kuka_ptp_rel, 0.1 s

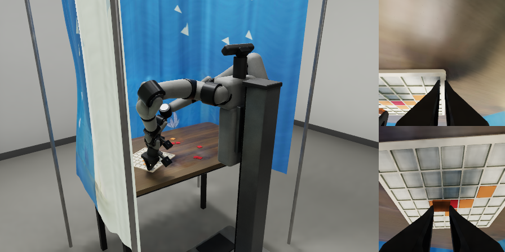R joints -56 -19 -86 -55 -53 -28 -58, 380 223 40, 20 6 -98, -31 95 -1, 24. L joints -3 103 -41 -138 -69 -10 -39, 276 313 17, 24 9 -97, -35 94 0, 7. Camera -852 983 719, 72 -60 -34, -64 -77 0

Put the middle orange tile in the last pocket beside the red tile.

R: PTP_REL {A1 0.28, A2 -0.69, A3 -0.11, A4 0.67, A5 -0.57, A6 -0.52, A7 0.28}
R: GRIP(17.9)
L: GRIP(2.2)
